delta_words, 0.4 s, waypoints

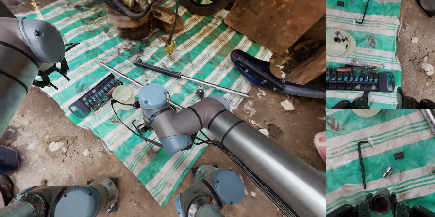R -8 617 185, 0 100 1, 87 0 49, 33. L -376 458 314, 0 100 -1, -58 -1 -82, 48. Camera 766, 6 91 42, 100 -7 0

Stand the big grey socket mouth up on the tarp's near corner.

R left 16 down 53 near 37 tipaway 0 close 33 L right 0
